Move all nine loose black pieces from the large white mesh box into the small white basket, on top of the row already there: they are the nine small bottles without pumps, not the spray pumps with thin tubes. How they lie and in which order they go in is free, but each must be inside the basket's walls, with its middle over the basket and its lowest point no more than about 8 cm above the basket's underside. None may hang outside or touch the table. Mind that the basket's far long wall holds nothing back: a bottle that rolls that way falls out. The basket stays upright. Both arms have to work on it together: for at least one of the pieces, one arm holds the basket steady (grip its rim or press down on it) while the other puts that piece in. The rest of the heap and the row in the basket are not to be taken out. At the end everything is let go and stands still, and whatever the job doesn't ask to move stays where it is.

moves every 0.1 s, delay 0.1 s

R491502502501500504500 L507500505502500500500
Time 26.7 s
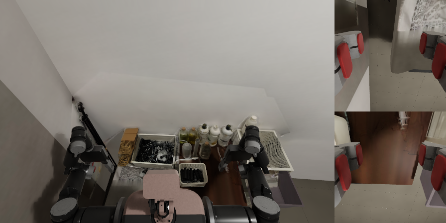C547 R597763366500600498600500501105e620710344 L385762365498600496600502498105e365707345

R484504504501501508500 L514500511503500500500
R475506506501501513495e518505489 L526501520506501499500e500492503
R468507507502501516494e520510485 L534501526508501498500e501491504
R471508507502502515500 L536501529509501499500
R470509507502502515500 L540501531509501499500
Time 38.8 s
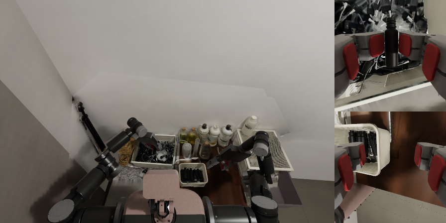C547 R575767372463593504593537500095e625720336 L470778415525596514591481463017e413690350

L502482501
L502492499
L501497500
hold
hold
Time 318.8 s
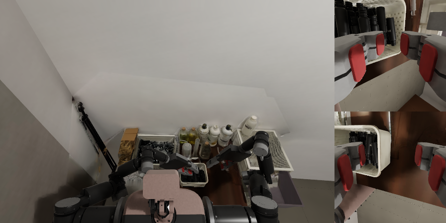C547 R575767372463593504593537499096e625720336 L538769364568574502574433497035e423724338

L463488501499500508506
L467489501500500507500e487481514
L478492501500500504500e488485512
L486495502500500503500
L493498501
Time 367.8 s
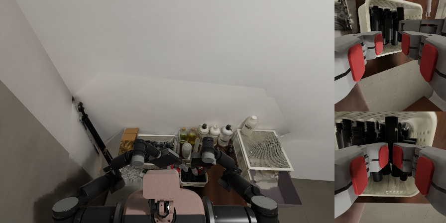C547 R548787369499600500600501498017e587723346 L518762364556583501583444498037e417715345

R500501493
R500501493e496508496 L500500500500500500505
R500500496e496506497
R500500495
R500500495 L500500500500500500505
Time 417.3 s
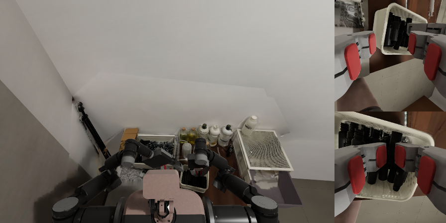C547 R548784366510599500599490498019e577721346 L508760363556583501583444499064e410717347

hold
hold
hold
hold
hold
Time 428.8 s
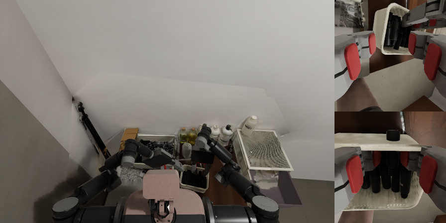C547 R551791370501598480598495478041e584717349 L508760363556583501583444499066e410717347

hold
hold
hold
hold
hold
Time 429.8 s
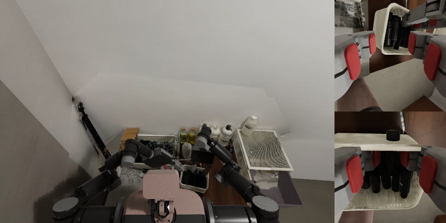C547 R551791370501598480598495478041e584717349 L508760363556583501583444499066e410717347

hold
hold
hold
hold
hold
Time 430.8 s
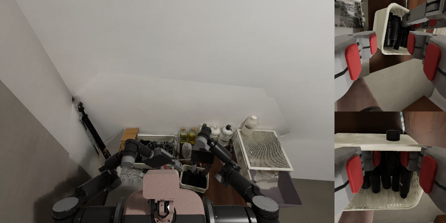C547 R551791370501598480598495478041e584717349 L508760363556583501583444499064e410717347

hold
hold
hold
hold
hold
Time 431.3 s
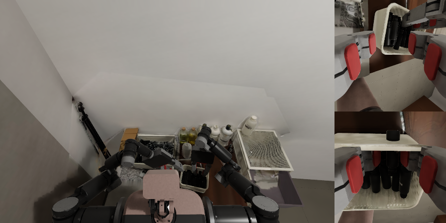C547 R551791370501598480598495478041e584717349 L508760363556583501583444499064e410717347

hold
hold
hold
hold
hold
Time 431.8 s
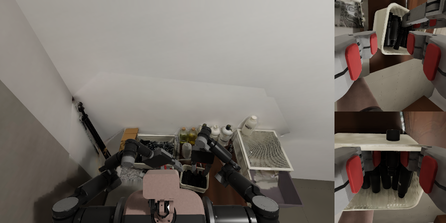C547 R551791370501598480598495478041e584717349 L508760363556583501583444499063e410717347

hold
hold
hold
hold
hold
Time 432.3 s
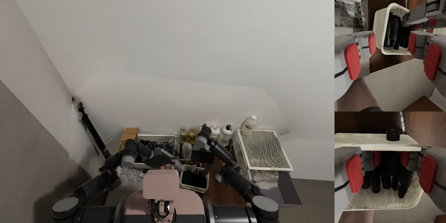C547 R551791370501598480598495478041e584717349 L508760363556583501583444499066e410717347

hold
hold
hold
hold
hold
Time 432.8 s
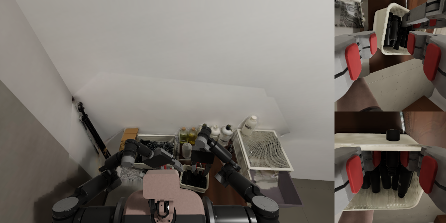C547 R551791370501598480598495478041e584717349 L508760363556583501583444499062e410717347

hold
hold
hold
hold
hold
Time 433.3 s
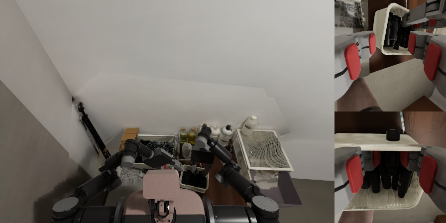C547 R551791370501598480598495478041e584717349 L508760363556583501583444499066e410717347

hold
hold
hold
hold
hold
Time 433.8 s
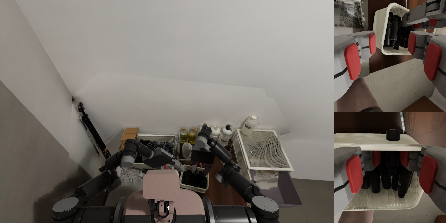C547 R551791370501598480598495478041e584717349 L508760363556583501583444499063e410717347

hold
hold
R501501500500501498492
R501501500499502497492
R500501500499501498496
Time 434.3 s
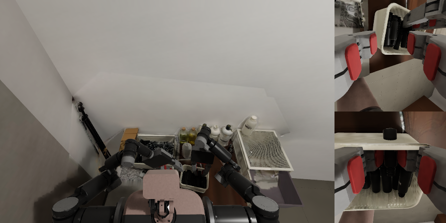C547 R551791369502598479597494477030e584716349 L508760363556583501583444499064e410717347

R501501500
R501502500500500500496
R500502500500500500492
R500502500500500500506
R501503500
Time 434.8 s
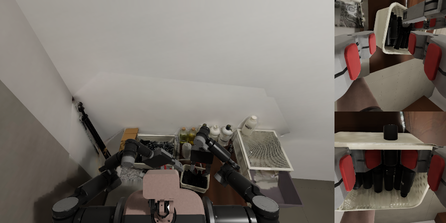C547 R551791369502598479597493477020e583716349 L508760363556583501583444499064e410717347

R501503499500500499495
R500502499
R500502500
R501502500
hold
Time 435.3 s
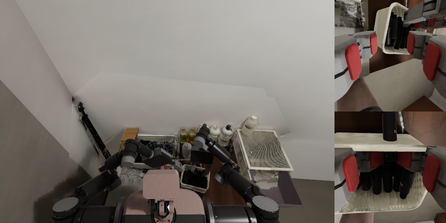C547 R551792369503598479597492477017e583716349 L508760363556583501583444499063e410717347

R500501500
hold
hold
hold
hold
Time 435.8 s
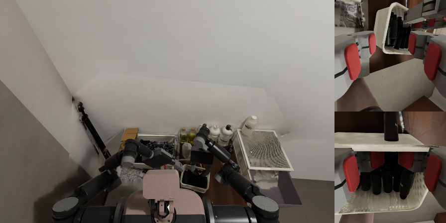C547 R551793369503598479597492477017e583716349 L508760363556583501583444499066e410717347

R500500500500500500495
hold
hold
hold
hold
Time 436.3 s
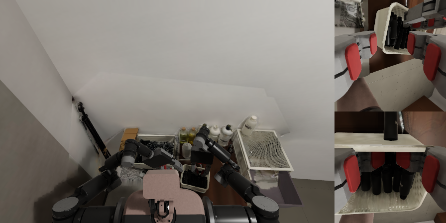C547 R552793369503598479597492477012e583716349 L508760363556583501583444499062e410717347

R500500500500500500505
hold
hold
hold
hold
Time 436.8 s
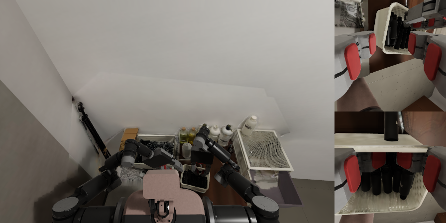C547 R552793369503598479597492477013e583716349 L508760363556583501583444499066e410717347

hold
hold
hold
hold
hold
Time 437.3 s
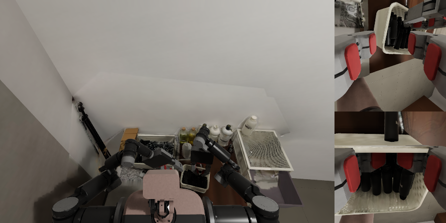C547 R552793370503598480597492477013e583716349 L508760363556583501583444499063e410717347

hold
hold
hold
hold
hold
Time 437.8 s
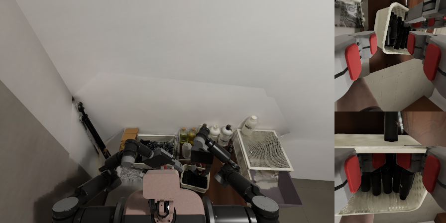C547 R552793370503598480597492477013e583716349 L508760363556583501583444499064e410717347

hold
hold
hold
hold
hold
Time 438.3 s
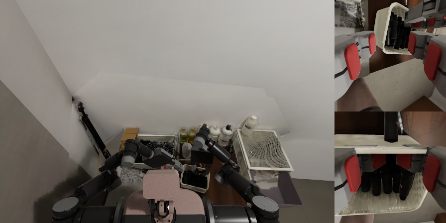C547 R552793370503598480597492477013e583716349 L508760363556583501583444499064e410717347

hold
hold
R499498500
R499495500
R499494499
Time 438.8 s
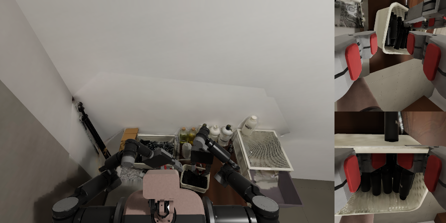C547 R552792369503598479597492477013e583716349 L508760363556583501583444499063e410717347

R499494499
R500495499
R500495500
R499497500
hold
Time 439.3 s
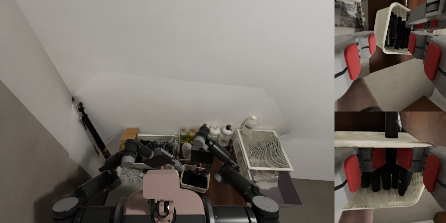C547 R552790369504598479597491477013e583715349 L508760363556583501583444499066e410717347

hold
hold
hold
hold
hold
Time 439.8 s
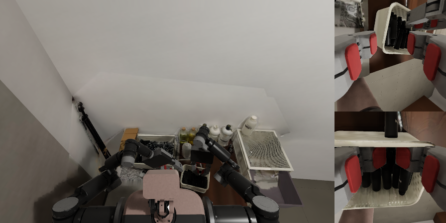C547 R552790369504598479597491477013e582715349 L508760363556583501583444499062e410717347

hold
hold
hold
hold
hold
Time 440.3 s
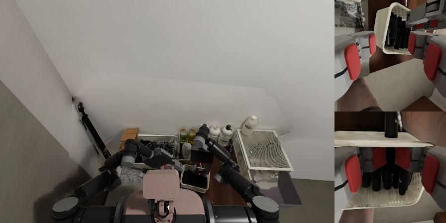C547 R552790369504598479597491477013e582715349 L508760363556583501583444499066e410717347

hold
hold
hold
hold
hold
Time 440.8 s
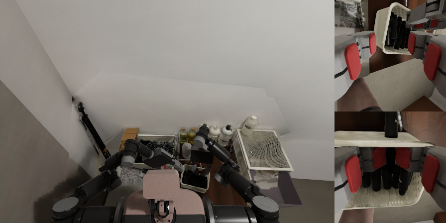C547 R552790369504598479597491477013e582715349 L508760363556583501583444499063e410717347

hold
hold
hold
hold
hold
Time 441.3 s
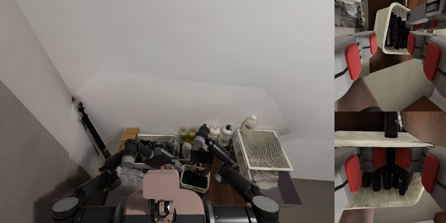C547 R552790369504598479597491477013e582715349 L508760363556583501583444499064e410717347

hold
hold
hold
hold
hold
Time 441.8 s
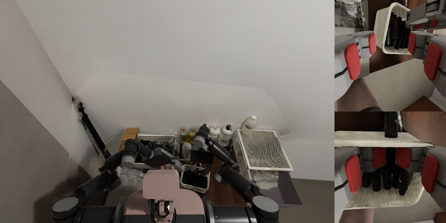C547 R552790369504598479597491477013e582715349 L508760363556583501583444499066e410717347

hold
hold
hold
hold
hold
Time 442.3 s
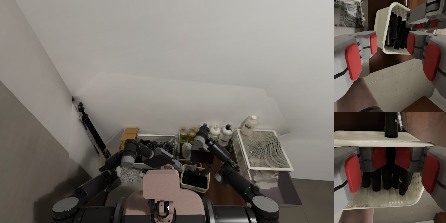C547 R552790369504598479597491477013e582715349 L508760363556583501583444499063e410717347

hold
hold
hold
hold
hold
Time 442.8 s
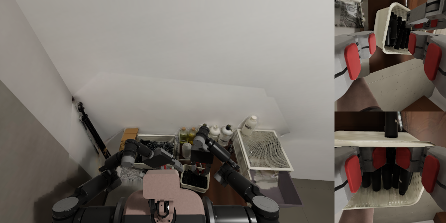C547 R552790369504598479597491477013e582715349 L508760363556583501583444499066e410717347

hold
hold
hold
hold
hold
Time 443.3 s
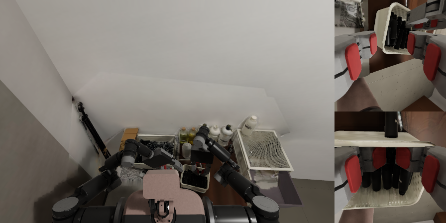C547 R552790369504598479597491477013e582715349 L508760363556583501583444499062e410717347

hold
hold
hold
hold
hold
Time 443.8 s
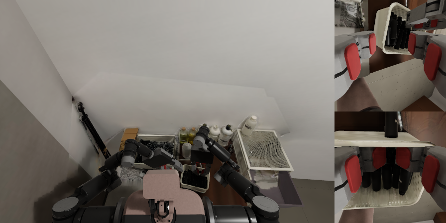C547 R552790369504598479597491477013e582715349 L508760363556583501583444499066e410717347

hold
hold
hold
hold
hold
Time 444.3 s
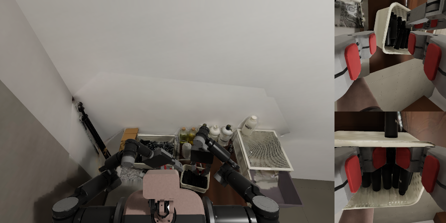C547 R552790369504598479597491477013e582715349 L508760363556583501583444499063e410717347

hold
hold
hold
hold
hold
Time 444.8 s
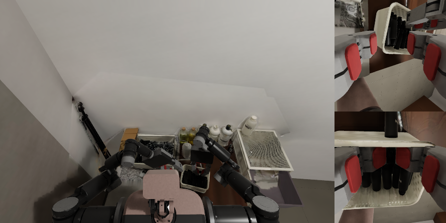C547 R552790369504598479597491477013e582715349 L508760363556583501583444499064e410717347

hold
hold
hold
hold
hold
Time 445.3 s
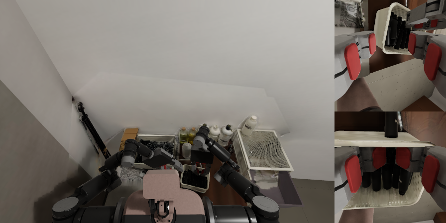C547 R552790369504598479597491477013e582715349 L508760363556583501583444499064e410717347

hold
hold
hold
hold
hold
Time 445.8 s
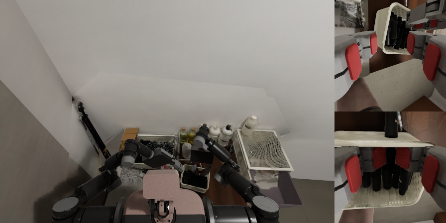C547 R552790369504598479597491477013e582715349 L508760363556583501583444499061e410717347

hold
hold
hold
hold
hold
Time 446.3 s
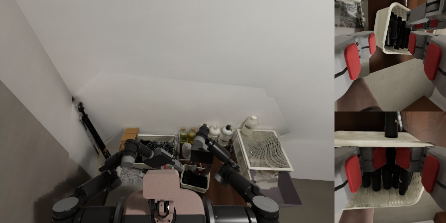C547 R552790369504598479597491477013e582715349 L508760363556583501583444499066e410717347

hold
hold
hold
hold
hold
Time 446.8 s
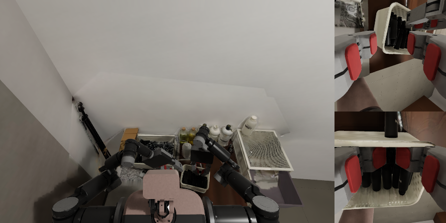C547 R552790369504598479597491477013e582715349 L508760363556583501583444499062e410717347

hold
hold
hold
hold
hold
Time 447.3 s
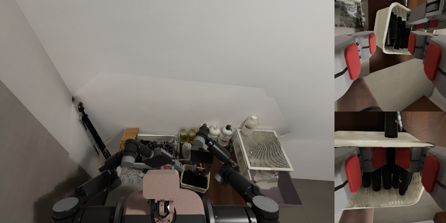C547 R552790369504598479597491477013e582715349 L508760363556583501583444499066e410717347

R500499500500500500509 L492496500
R500499500500500500509 L484493500
R500498500500500500511 L477489501
R500497500500500500511 L472487500
R498489499500500500506 L472486501
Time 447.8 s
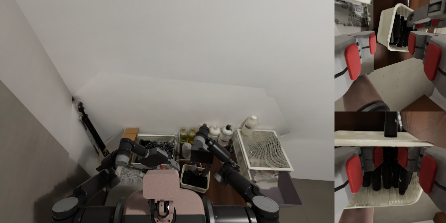C547 R552789369504598479597491477028e582714349 L501757362556583501583444498063e406716348

R496482499500500500506 L472487501
R490481499502500502505 L479490502
R486482498503500503507 L486493501
R479490497505501505500 L494496500
R474497497507501506505
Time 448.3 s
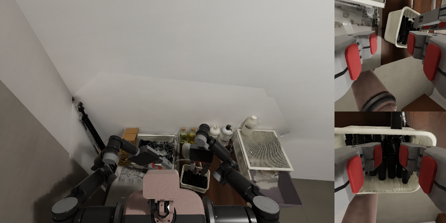C547 R547781368501599483597495476037e580713349 L490752363556583501583444498064e399715349

R472500496507500507505
R472500497507500507500
R478501498505501506500e503511496
R483501498504500505500e505507498
R493501499502500502500
